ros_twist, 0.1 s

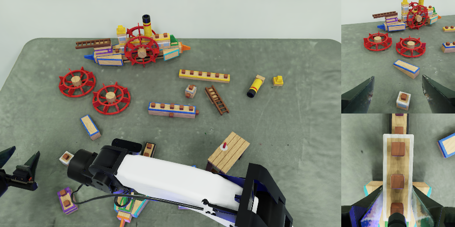R 210 94 73, 25 -5 -97, -23 -97 -1, 31. L 245 330 187, 91 -20 -36, -21 -98 1, 59. Camera -7 -8 715, 57 0 -82, 1 -100 0

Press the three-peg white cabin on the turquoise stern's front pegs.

right_twist: {linear: {x: 0.004, y: 0.001, z: 0.014}, angular: {x: 0.02, y: -0.04, z: 0.00}}
right_gripper: {position: 0.000}
left_twist: {linear: {x: 0.000, y: 0.000, z: 0.000}, angular: {x: 0.00, y: 0.00, z: 0.00}}
left_gripper: {position: 0.060}
